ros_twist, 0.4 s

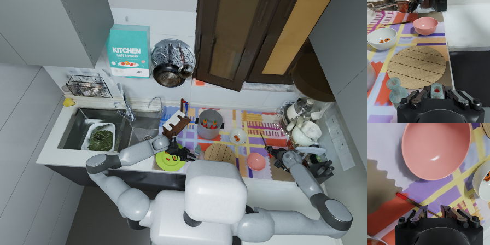R 522 -521 89, 56 7 -82, 43 83 36, 29. L 388 -15 127, 0 -77 -64, -100 0 1, 24. Camera -89 42 1349, 52 3 -85, 9 -100 2

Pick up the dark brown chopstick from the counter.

right_twist: {linear: {x: 0.026, y: -0.052, z: -0.036}, angular: {x: 0.22, y: -0.09, z: -0.10}}
right_gripper: {position: 0.029}
left_twist: {linear: {x: -0.001, y: 0.002, z: -0.002}, angular: {x: 0.00, y: 0.00, z: 0.00}}
left_gripper: {position: 0.026}
